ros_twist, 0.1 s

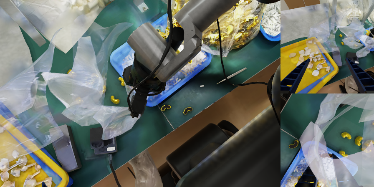R 306 24 50, 3 14 -99, 81 58 11, 32. L 240 415 241, 76 -31 -57, -37 -93 2, 102. Camera 154 144 895, 16 -13 -98, -62 -79 0

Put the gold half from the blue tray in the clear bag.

right_twist: {linear: {x: 0.030, y: 0.132, z: -0.003}, angular: {x: 0.11, y: -0.15, z: -0.34}}
right_gripper: {position: 0.027}
left_twist: {linear: {x: 0.000, y: 0.000, z: 0.000}, angular: {x: 0.00, y: 0.00, z: 0.00}}
left_gripper: {position: 0.102}
